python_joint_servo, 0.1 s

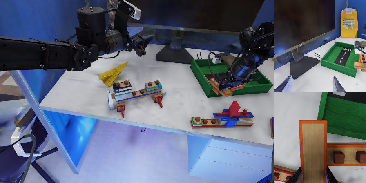R joints -8 106 87 -56 -6 -25, 403 -330 104, 22 9 -97, 32 -95 -1, 31. L joints -29 103 74 26 22 9, 452 -25 287, 61 -79 -6, -79 -60 -9, 53. Camera -57 8 536, 71 -2 -71, 0 -100 3
right.servo_j([-0.148, 1.857, 1.514, -0.979, -0.111, -0.430])
right.gripper.move(0.031)
left.servo_j([-0.499, 1.802, 1.290, 0.458, 0.387, 0.161])
left.gripper.move(0.053)

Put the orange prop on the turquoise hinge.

right.servo_j([-0.085, 1.824, 1.478, -0.951, -0.090, -0.365])
right.gripper.move(0.000)
left.gripper.move(0.054)
